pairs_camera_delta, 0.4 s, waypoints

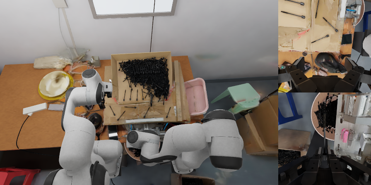R 46 383 1103, 25 43 87, -5 -89 46, 10. L -241 61 1042, 3 48 88, 9 87 -48, 85. Camera 1322, 0 -46 -89

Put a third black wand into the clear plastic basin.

R: position x=+3 y=-8 z=-6 rotation rx=+0.1 ry=+0.2 rz=+1.4 grip=+42
